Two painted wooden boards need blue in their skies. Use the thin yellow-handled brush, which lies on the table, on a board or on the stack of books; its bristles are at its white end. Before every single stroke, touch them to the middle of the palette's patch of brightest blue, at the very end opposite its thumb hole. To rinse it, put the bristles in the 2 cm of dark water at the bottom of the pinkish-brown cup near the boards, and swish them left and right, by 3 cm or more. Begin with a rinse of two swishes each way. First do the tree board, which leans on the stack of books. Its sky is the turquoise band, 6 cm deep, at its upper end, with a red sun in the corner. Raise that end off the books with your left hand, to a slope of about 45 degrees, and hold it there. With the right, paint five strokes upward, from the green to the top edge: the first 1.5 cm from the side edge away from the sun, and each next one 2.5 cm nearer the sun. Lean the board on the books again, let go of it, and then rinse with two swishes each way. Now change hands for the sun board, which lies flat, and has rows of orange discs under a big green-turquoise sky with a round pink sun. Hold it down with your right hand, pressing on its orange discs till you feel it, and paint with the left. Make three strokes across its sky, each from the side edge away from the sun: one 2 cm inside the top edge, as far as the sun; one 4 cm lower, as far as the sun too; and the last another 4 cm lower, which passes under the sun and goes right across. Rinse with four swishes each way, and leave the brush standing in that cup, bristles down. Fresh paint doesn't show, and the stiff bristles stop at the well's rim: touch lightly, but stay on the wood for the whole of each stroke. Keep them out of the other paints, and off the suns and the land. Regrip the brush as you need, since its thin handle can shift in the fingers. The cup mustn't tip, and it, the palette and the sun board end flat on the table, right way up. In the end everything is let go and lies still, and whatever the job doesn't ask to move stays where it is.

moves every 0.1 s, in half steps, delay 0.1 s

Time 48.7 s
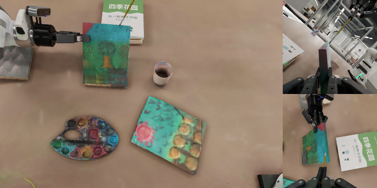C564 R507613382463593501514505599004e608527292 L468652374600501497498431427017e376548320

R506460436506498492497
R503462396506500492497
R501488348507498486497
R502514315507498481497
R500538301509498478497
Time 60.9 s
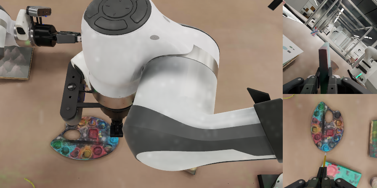C564 R496636293495600500497500600004e604519267 L468652374600500496497432427017e376548320

R487538503507502504497
R486518511506502505497
R485506512506502505497
R485502512506502505497
R487502512507502504497
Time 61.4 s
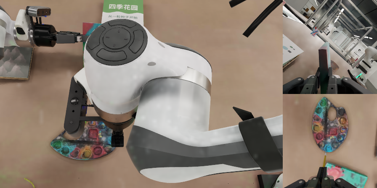C564 R496642291495600500497499600004e602520268 L468652374600500497498432427017e376548320

R487502512507502504497
R488502510505502503497
R493504505
R495504502
hold
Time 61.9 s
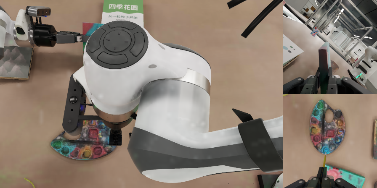C564 R495642293494600503499497600004e602520268 L468652374600500497498432427017e376548320

hold
hold
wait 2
R496512503
R493528505499500497497
R490536506
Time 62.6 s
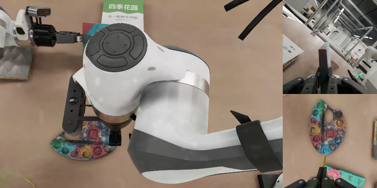C564 R495643293494600504499496600004e601521268 L468652374600500497498432427017e376548320

R486540506
R487534503
R490528502
R497516496
R508514493
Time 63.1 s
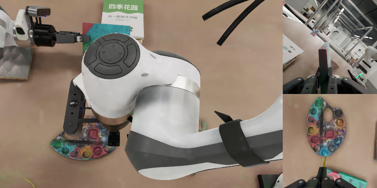C564 R494648293495600504499496600004e598523271 L468652374600500497498432427017e376548320

R508514493
R508514493
R508514493
R508514493
R507488504
R504462515
R500434563500502504497
R496406610499504511497
R498398654495508518497
R502404674493510523497
R504422682491512527497
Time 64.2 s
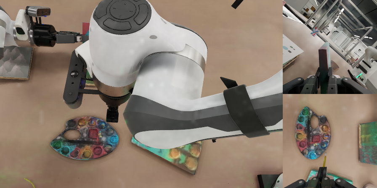C564 R492640310488599505503495600004e601522273 L468652374600500497498432427017e376548320

R499436679492512529497
R492450671492510529497
R485462663492506529497
R477476639491502522497
R473488619492500516497
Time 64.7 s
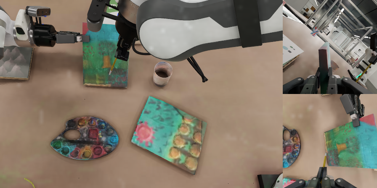C564 R495630344473596505513498599004e605523280 L468652374600500497498432427017e376548320

R472480582495498511497
R473470554494496508497
R477458536493494505497
R486450529494494504497
R493448528492494503497
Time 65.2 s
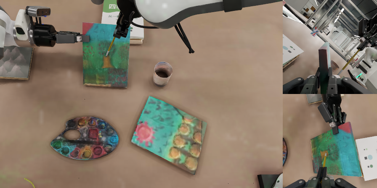C564 R493629360468595506515498599004e603527287 L468652374600500497498432427017e376548320

R495452527492494503497
R498456526492494503497
R497460523492494503497
R495468513490494502497
R496476504490494502497
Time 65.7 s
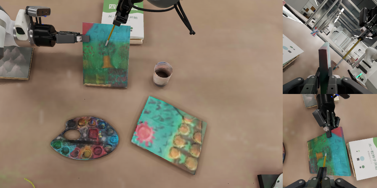C564 R493623365468595507516498599004e603528289 L468652374600500497498432427017e376548320

R494482499492494503497
R496484496492494503497
R496484496492494503497
R496482496492494503497
R497484496495494502497
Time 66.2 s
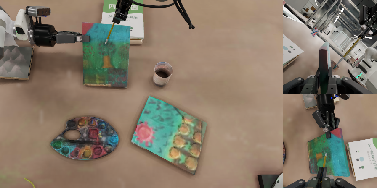C564 R492621366468595505515500599004e603528289 L468652374600500497498432427017e376548320

R498490499
R499496497
R499500497
R497502496
R499502497
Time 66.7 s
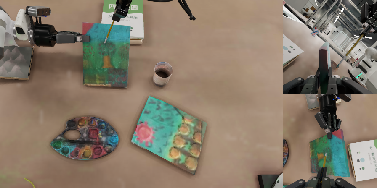C564 R492620366467594503513501599004e603529290 L468652374600500497498432427017e376548320

hold
hold
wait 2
R495504522499502502497
R489508544500500504497
R495514558
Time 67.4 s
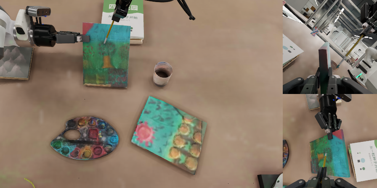C564 R492620367467594502513502599004e603529290 L468652374600500497498432427017e376548320

R502522562
R503512547
R503500530
R503490533 L501496498
R503484538 L501496498
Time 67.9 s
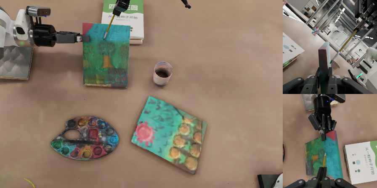C564 R492621373465594501512503599004e602532295 L467652374600501497499431428017e376548320

R506482541 L501496498
R506482541 L501496498
R506482541 L501496498
R504482540 L501496498
R506484541 L499496497
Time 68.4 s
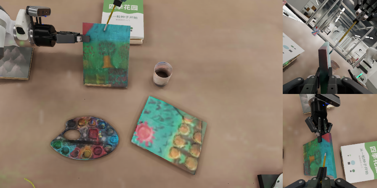C564 R493616378464593501512504599004e602534296 L468652374600501497499431427017e376548320

R508486542
R508490538
R506494532
R505478507
R505462482
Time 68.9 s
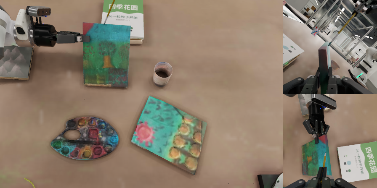C564 R493612382464593501512504599004e602535298 L468652374600501497498432427017e376548320

R507460438504502496497
R509462394504500493497
R514486344504500488497
R522510310504500484497
R528534294507500481497
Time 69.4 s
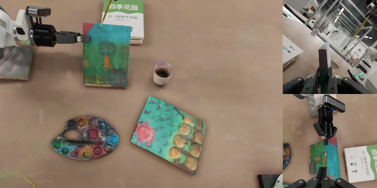C564 R490607369466594499509504600004e603530291 L468652374600500496498432427017e376548320

R533550297511498479497
R536560305514498476497
R538566315515496474497
R534570322514496476497
R530572329515496479497
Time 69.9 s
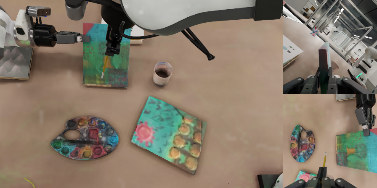C564 R490617329480598497503504600004e605521276 L468652374600500496498432427017e376548320

R527580341516496481497
R525586349514496485497
R525588380514498489497
R524588409513500493497
R518572451512502499497
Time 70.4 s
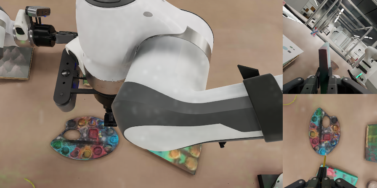C564 R492633297493600499497501600004e603520269 L467652374600500497498432427017e376548320

R512558481510504503497
R506536501509504505497
R503518508507504504497
R501508512507504504497
R501502512509504505497
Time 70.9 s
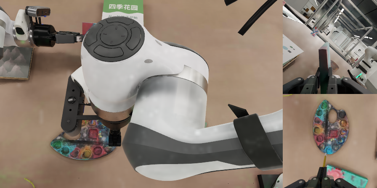C564 R494642291494600499497500600004e601521268 L467652374600500497498432427017e376548320

R499502511509504505497
R501502512509504505497
R503502508508502502497
R504502504
R504498502
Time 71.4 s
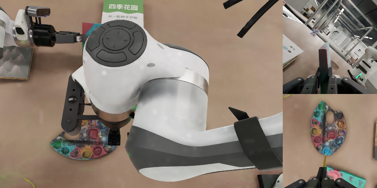C564 R494642292493600502498498600004e601521268 L467652374600500497498432427017e376548320

R503496499
R503494499
R504494502
R504496502
R504498502
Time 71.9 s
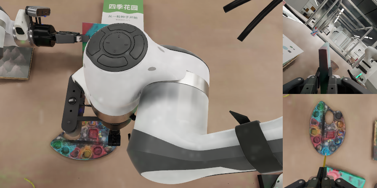C564 R494642292493600504498496600004e601520268 L467652374600500497498432427017e376548320

hold
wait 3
R497514501
R494530504
R488538505
R482546504
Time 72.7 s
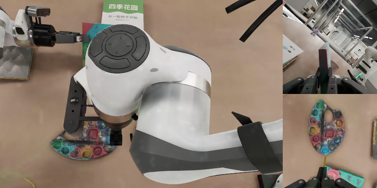C564 R495643293493600505498495600004e601520268 L467652374600500497498432427017e376548320

R483544503
R485540499
R493530496
R499522493
R499514493
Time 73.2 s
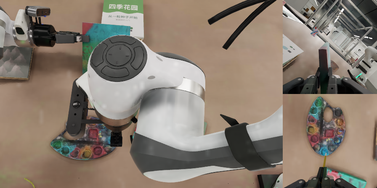C564 R495648293494600504498495600004e599522270 L467652374600500497498432427017e376548320

R499514493
R499514493
R499514493
R496488504
R492460516
R481432564497504505497
R474408610495506509497
R472410652492510516497
